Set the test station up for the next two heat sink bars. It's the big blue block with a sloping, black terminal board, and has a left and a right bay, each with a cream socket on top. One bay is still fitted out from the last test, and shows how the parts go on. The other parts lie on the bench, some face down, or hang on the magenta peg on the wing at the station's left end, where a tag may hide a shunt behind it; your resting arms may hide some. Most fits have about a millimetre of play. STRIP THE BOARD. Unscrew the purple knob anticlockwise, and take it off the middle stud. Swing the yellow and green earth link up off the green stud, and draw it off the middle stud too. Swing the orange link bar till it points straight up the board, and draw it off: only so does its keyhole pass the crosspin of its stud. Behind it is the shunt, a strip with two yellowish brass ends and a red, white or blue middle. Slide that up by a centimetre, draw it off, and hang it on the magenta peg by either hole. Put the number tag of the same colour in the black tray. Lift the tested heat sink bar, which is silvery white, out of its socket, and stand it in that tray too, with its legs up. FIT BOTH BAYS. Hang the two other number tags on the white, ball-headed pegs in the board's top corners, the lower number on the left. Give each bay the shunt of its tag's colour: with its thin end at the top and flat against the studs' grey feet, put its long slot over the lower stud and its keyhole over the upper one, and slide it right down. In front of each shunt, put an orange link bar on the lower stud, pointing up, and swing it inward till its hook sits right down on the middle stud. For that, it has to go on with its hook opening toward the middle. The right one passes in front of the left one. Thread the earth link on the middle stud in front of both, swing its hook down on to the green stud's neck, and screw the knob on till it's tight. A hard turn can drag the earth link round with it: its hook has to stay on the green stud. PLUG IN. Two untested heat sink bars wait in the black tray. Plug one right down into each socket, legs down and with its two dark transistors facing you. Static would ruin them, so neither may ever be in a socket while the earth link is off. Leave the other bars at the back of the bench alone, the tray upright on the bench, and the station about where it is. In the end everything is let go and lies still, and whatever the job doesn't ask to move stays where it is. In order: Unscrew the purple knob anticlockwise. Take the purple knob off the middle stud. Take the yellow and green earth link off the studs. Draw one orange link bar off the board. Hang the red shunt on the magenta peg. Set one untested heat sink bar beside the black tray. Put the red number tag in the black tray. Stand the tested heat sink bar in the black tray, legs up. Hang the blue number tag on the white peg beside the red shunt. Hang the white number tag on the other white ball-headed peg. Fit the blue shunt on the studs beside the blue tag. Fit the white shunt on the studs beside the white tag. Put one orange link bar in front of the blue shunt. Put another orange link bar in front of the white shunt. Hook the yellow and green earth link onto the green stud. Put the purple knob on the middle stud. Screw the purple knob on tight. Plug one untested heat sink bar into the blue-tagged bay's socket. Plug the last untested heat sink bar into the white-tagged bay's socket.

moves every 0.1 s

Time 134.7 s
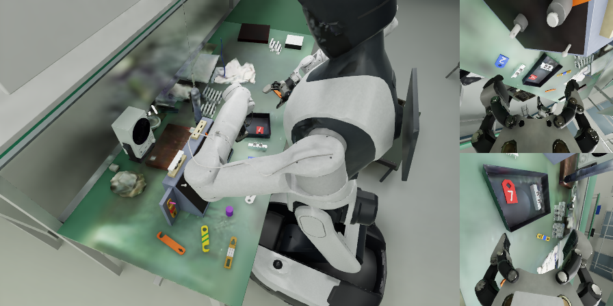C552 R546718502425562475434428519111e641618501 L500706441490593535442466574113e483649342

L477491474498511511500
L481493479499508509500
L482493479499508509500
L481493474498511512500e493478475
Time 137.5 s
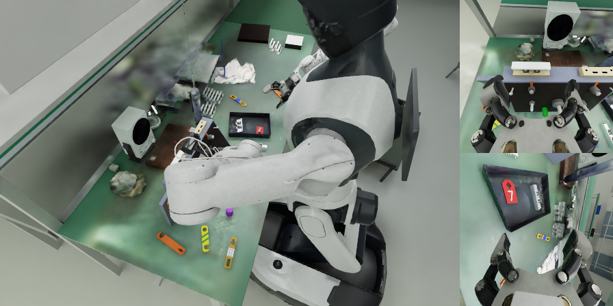C552 R546718502425562475434428519111e641618501 L457691390417544533534494594113e480614314

L497501495498500505500e497489518
L496499496497501506500
L496499495497500506500
L497500496498500504500e499493514
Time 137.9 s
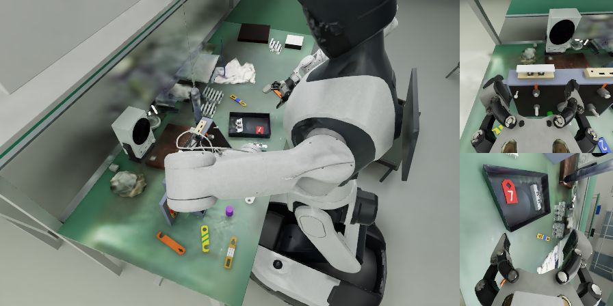C552 R546718502425562475434428519111e641618501 L456690388413538532534499594113e479612319

L500502498e499491513
hold
hold
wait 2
L495502502
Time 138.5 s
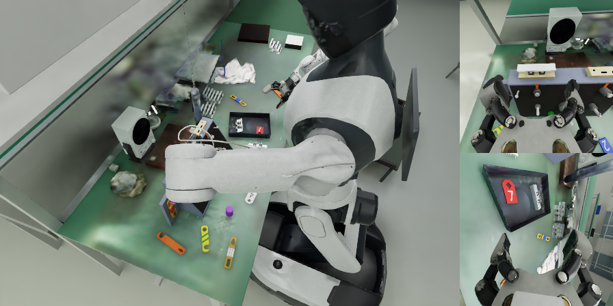C552 R546718502425562475434428519111e641618501 L456690388413538532535500594113e479610322

L490504503499500499500
L487504504
L487503504500500499500e501487513
L488504504e501487515
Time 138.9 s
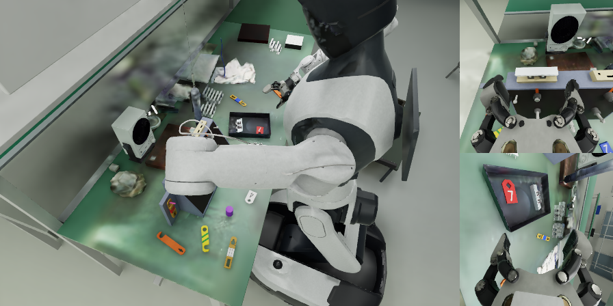C552 R546718502425562475434428519111e641618501 L451693389414540532535500594113e479607324

L488502504
L490503503
L493502502
L494502502
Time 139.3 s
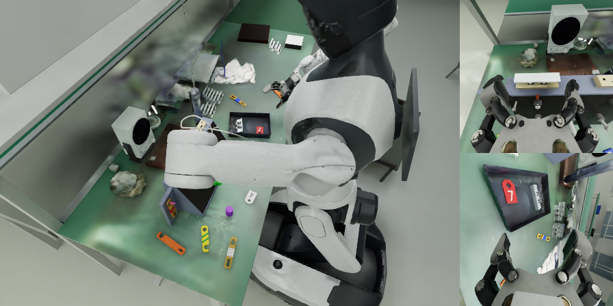C552 R546718502425562475434428519111e641618501 L448693390414540532535500594113e479606327

L497502501e501495509
L497502501e501495510
L495501502
L494502502
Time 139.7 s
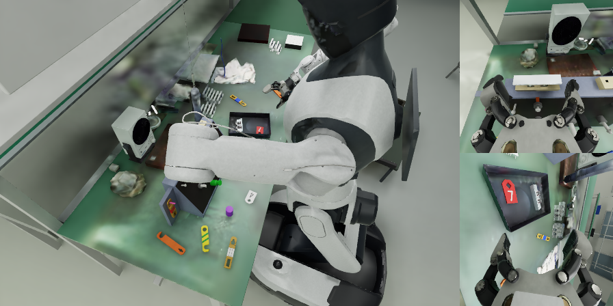C552 R546718502425562475434428519111e641618501 L446694391414540532535500594113e479605329

L495501502
L498501501500500500460
L500501500499500500460
L500501500499500500460
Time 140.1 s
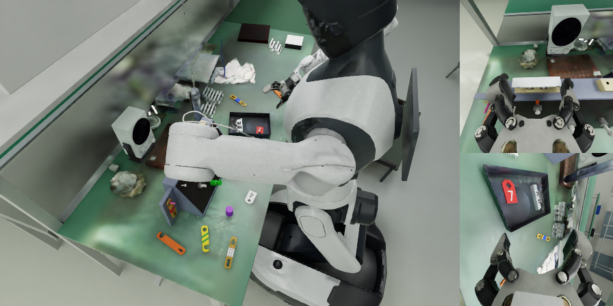C552 R546718502425562475434428519111e641618501 L445694391414539532535500594097e479605330

L500501500500500500460
L500501500500500500460
L500501500500500500460
hold
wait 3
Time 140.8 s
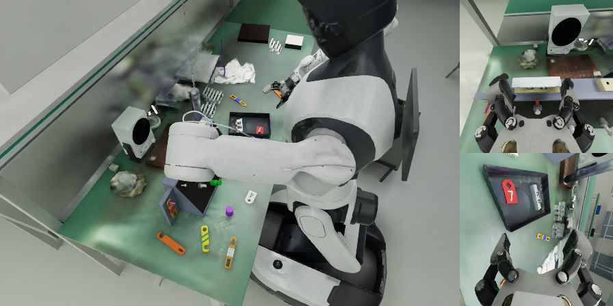C552 R546718502425562475434428519111e641617500 L445694391414539532535500594097e479605330

R502487493495500501460 L500500500
R504473487490500501460 L500499500
R504466485488501501460 L500498500
R501477491493501502460
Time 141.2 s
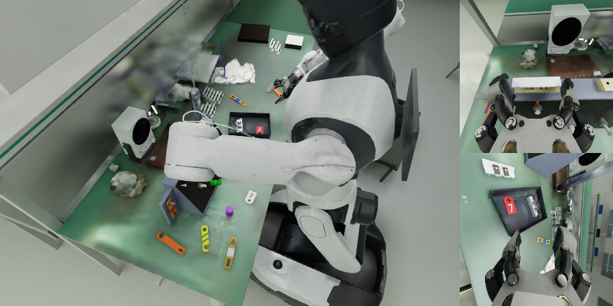C552 R547709498424557468435430529060e644613497 L445694391414539532535500594097e479604330

R500478489493500502462 L500497500
R501472484488500501477 L500495500
R500469483488501501492 L499495499
R499470482488501502500 L499493500
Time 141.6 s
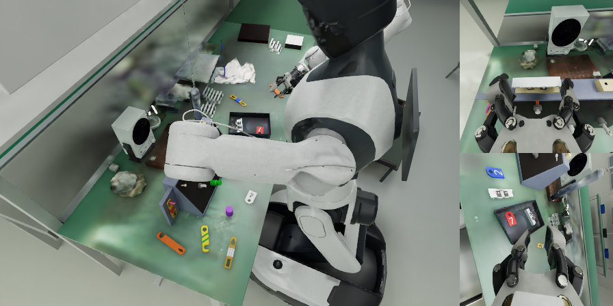C552 R547698491423550460436435541030e647610493 L445693391414540532535500594097e480603329

R498469479486501502500 L500491500e503489502
R497475483488501501500e501490495 L500492500e503489503
R495476482488501501500e500491497 L500490501
R495476477485501500500 L500488500
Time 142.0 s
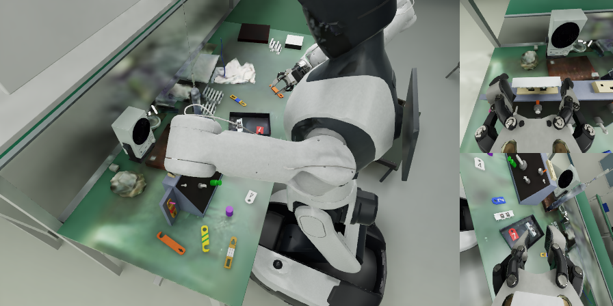C552 R546689485421542454438441553030e648607491 L445690391414540532535500594097e481600330

R496481481488501500500 L500489500
R493481480487501500500 L506486509507501496490
R489477474483502500500 L512481518514502492490
R487478472484502501500 L515477525515503493490
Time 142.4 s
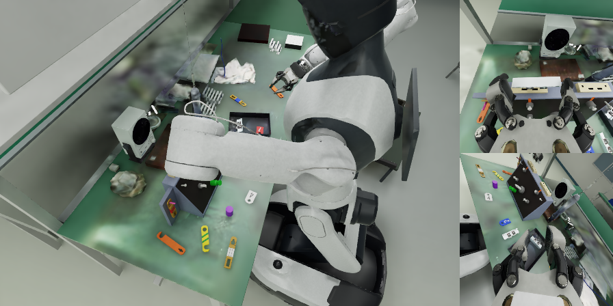C552 R542679475420529448441456568030e649606490 L448684396418542538536487592097e482596325

R487483474486501500500 L518481527513502494490
R489487478487501500500 L517485525511502495490
R485488476487502500500 L518489522511503494490
R482489473485502500500 L519492520513503493490e498511489
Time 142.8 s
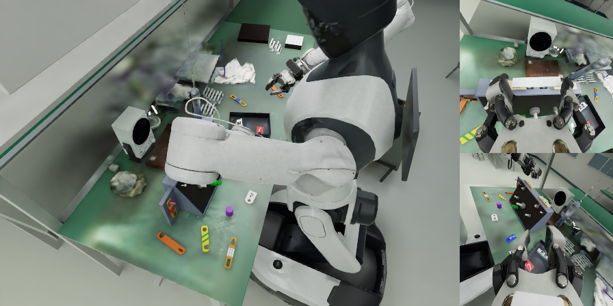C552 R536674465418519446443471577030e647609493 L456679405423541548537468587097e482596323

R485490476488501500500 L515494515510502495490e497512490
R484494477489502500500 L514497512509502494490
R479494474488503500500 L515496514511503493490
R479495471487502500500 L515496513511503494490
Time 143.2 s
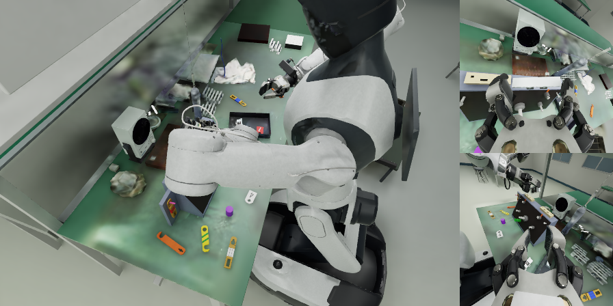C552 R528671456416510447446485583030e643615498 L462677411428540557537453580097e482600320

R479497472488502501500 L514497512510502494490
R477500472489502501500 L514498511509503494490
R476500471489502500500 L514498511510503494490
R485500480493501500500 L509499506506502496490
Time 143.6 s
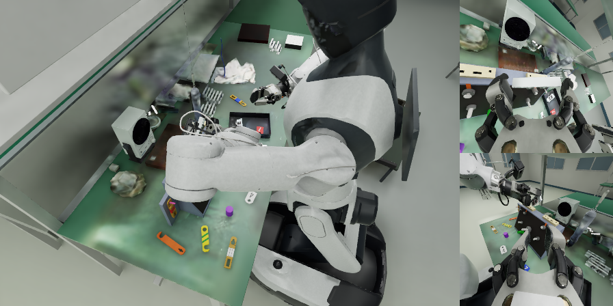C552 R519671446413501450450497586030e632626506 L467677416434538565535440572097e481603319

R484501481494501501500 L509499506506502496490
R477505479493503501500 L511498509509503494490e499512491
R475506473492502501500 L513500509509504493490e499514490
R484505481495501500500 L508500505506502496490
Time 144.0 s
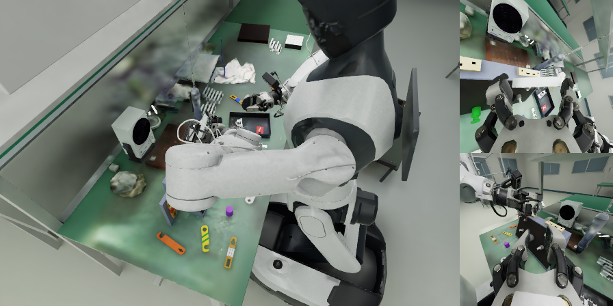C552 R510672438412495453453504588030e620637511 L471676419440536571533430563097e481606316

R484506482496501500500 L507500505506502496490
R478508480496503501500 L510499507508504494490
R476509476495502502500 L510499506508504494490
R484507483496501501500e479528495 L506500503506502496490
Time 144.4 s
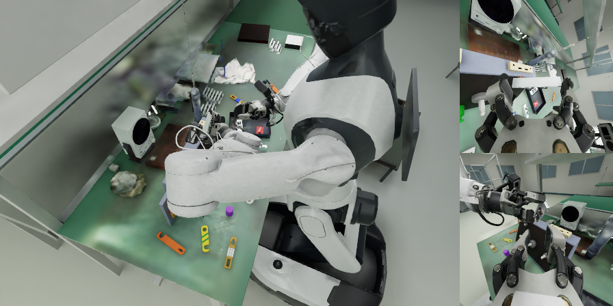C552 R502675430410491457456508590030e608647511 L475676422446532578531421554097e481609314

R493503492e495515496 L509501505508504494490
R499501499 L513501508511507491490
L513503506512508489490
L512503505511508489490e503517483
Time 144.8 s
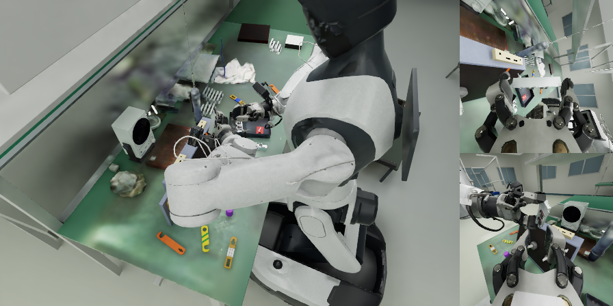C552 R501675429410491457457509590030e607651510 L481676425459526588524410537097e481613311

L510503503510508489490e504516483
L508502502510508490490
L504502501506505494490
L503503500504505495490
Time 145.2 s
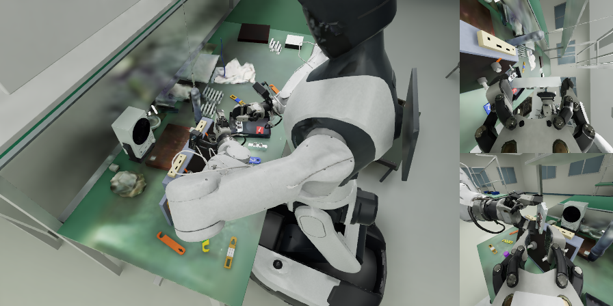C552 R501675429410491457457509590030e607651510 L485677426472519594516404524097e482617306

L505501501505507494490
L503502499505506494490
L501501499503503496490
L502502499503505495490
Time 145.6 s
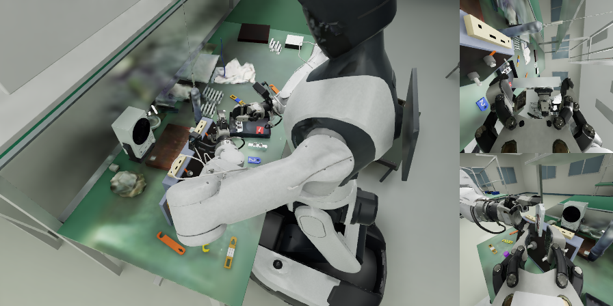C552 R501675429410491457457509590030e607651510 L487677427482515597510402517097e483618305

L505501499505509493490
L502502498505507494490
L499501499502503497490
hold
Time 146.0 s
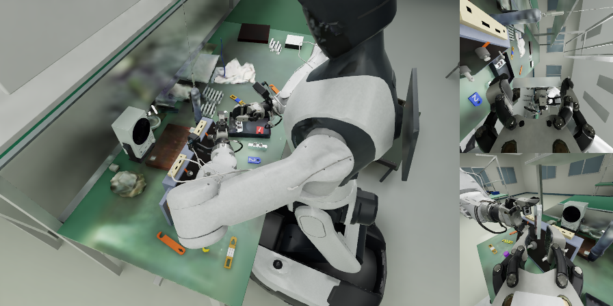C552 R501675429410491457457509590030e607651510 L489678426492512599504401512097e483619304

Le502504496
Le502504496
hold
hold
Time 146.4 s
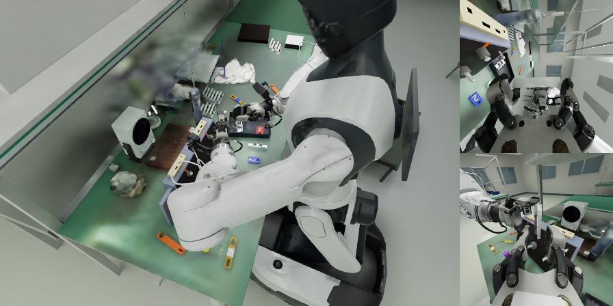C552 R501675429410491457457509590030e607651510 L489678426492512599504401512097e483620303

hold
R492500496
R486500494499498500500
R485499494
R488499496
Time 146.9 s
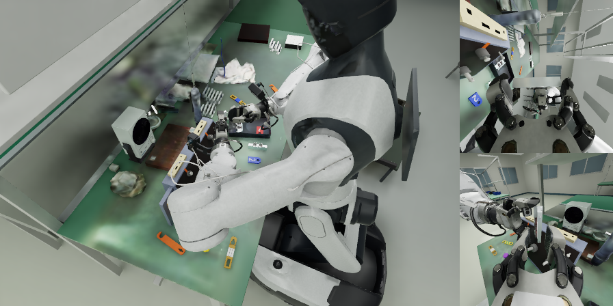C552 R496675427411491456455510589030e603653510 L488678426491511599505401512097e483620303

R491498496
R492499497
R492499497
R493499498
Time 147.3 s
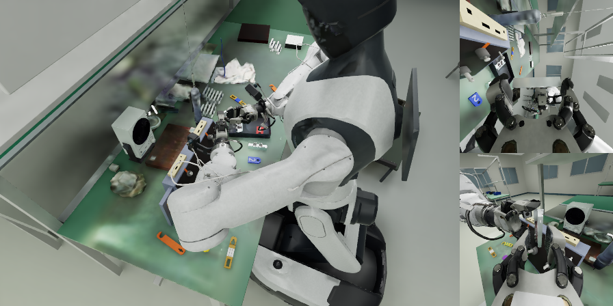C552 R493675426411491456455510589030e601655509 L488678426492511599505401512097e483620303

R493499498
R493499498
R494499498
R496499499500500500470
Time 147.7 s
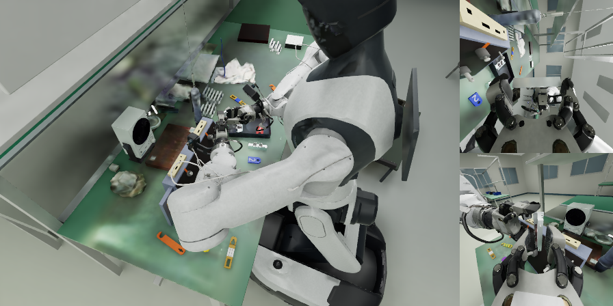C552 R491675425411491456455510589024e599656509 L488678426492511599505401512097e483620303

R498500500500500499470
R499499500500500500483
R500499500500500500485
R500500500500500500485
R500500500500500500485
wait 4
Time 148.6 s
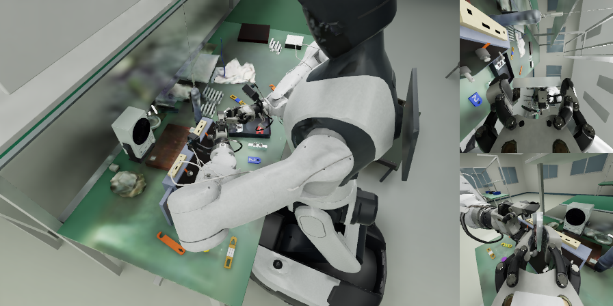C552 R491675425411491456455510589016e598656509 L488678426491511599505401512097e483620303

L500500500500500500514
L500500500500500500513
L500500500500500500510
hold
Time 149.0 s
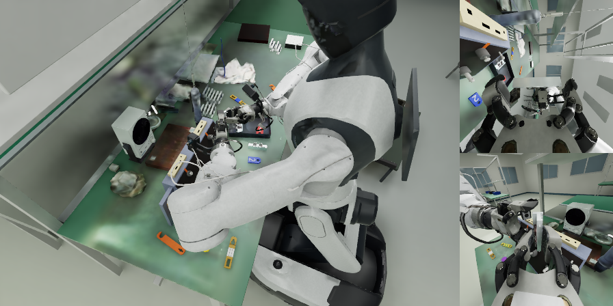C552 R491675425411491456455510589016e598656509 L488678426491511599505401512108e484620302

hold
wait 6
L501500492
L501499485
R490496508504501493490 L501498477
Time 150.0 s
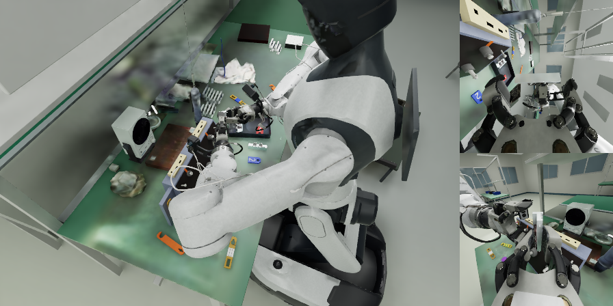C552 R490676425410495456455510589016e598655509 L489678422492512599505401512108e485619299

R480493516507502486490 L502496473
R482489522509502486490 L500497483
R489495521510501486490 L499498495
R496502522510499486490
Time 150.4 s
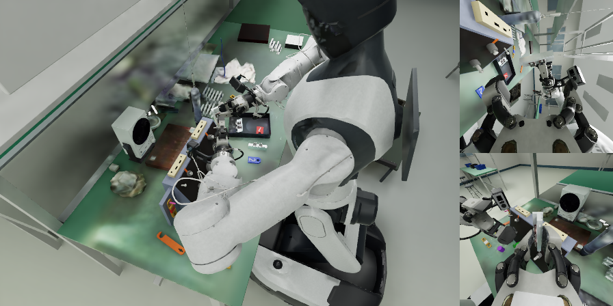C552 R485676433412522458459509591016e599647512 L489677417492512599505401512108e489619293

R499504521510498487490
R502509524511497487490
R504511523511496487490
R505514526511495487490
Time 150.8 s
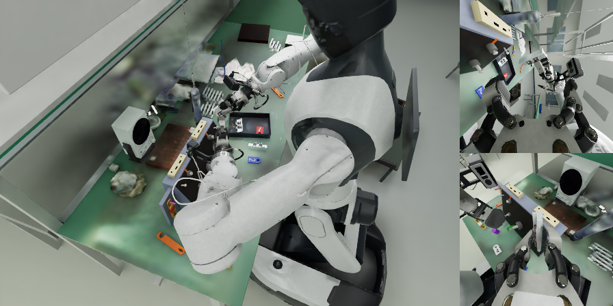C552 R488682442422546458455504589016e601641514 L489677417492512599505401512108e489619293

R508515524511494487490
R509518526512494488490
R511519524511492488490
R512521525511492489490
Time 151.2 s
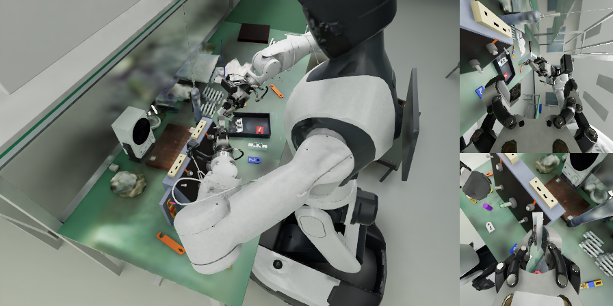C552 R493691451437566459445499584016e601639514 L489677417492512599505401512108e489618293

R513522525511492489490
R515523524511491489490
R515523523511490490490e497505499
R508514514507494494490e498506499
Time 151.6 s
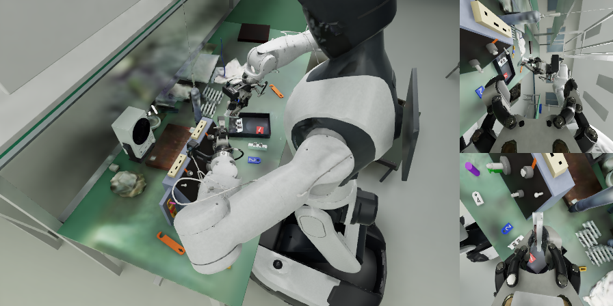C552 R499700460453581464434496575016e600638514 L489677417492512599505401512108e489618293

R509515513506494495490
R515521517509490493490
R511517515507493494490
R510516514506493495490
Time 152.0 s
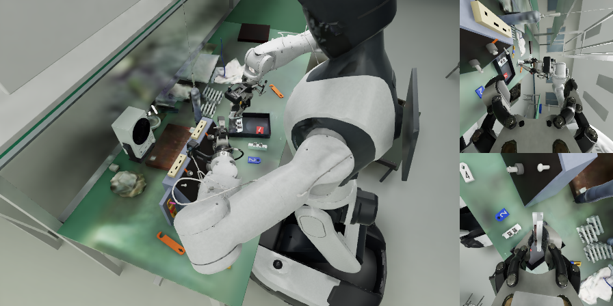C552 R504707465464587467426495567016e599639514 L489677417492512599505401512108e489618293

R515521518509490493490
R512518515507493494490
R511517513507493495490
R516521517509490494490
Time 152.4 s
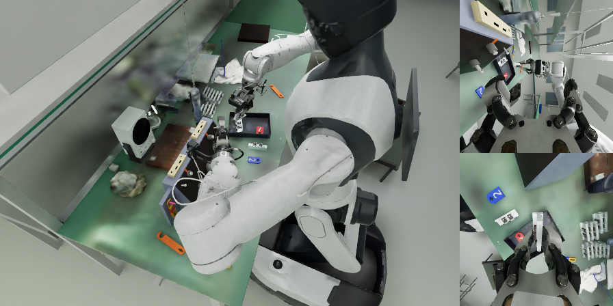C552 R510714472476593474417494556016e598640514 L489677417492512599505401512108e489618293

R513517513507492495490
R513518513507493495490
R517523517509490494490
R515519513507492495490
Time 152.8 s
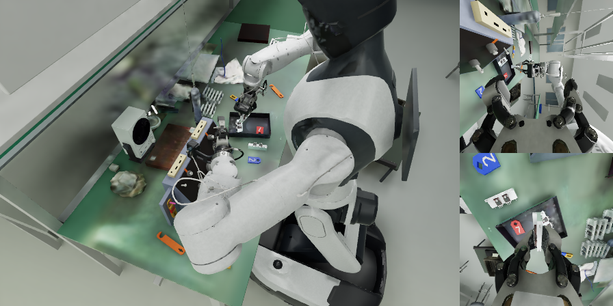C552 R516722478485597483411495545016e597641514 L489677417492512599505401512108e489618293

R514518512507493496490
R515519514509492496490
R516520513508492495490
R509511506504496497490
